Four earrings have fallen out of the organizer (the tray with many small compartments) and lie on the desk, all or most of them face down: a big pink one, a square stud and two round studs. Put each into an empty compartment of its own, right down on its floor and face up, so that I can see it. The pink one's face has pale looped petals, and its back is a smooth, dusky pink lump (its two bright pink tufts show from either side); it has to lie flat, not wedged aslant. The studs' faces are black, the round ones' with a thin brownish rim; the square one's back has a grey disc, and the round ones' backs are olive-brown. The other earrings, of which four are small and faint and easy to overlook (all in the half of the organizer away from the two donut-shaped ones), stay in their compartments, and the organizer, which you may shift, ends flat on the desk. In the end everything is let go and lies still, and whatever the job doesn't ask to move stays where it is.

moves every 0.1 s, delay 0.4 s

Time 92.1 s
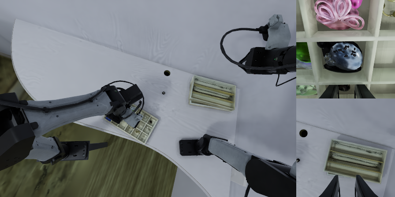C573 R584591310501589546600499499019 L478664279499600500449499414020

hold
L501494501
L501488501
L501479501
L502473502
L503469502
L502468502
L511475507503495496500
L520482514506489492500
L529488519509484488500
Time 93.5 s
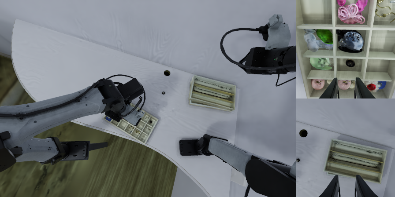C573 R584591310501589546600499499019 L480653281503600503454504411020

L543492530512478477500
L541496528511479477500
L540497527510479477500
L541498527509479476500
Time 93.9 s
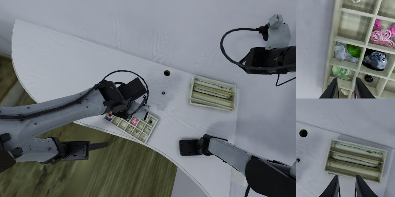C573 R584591310501589546600499499019 L489652285514598513472516405020

L541498527509479475500
L541500527507480474500
L540501527506480474500
L539500527506481473500
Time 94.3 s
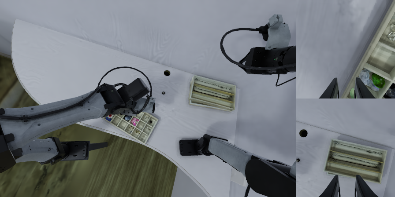C573 R584591310501589546600499499019 L498651291529593524494527404020

L539498525506481472500
L536496522505482471500
L535495521504483471500
L532494519504483470513
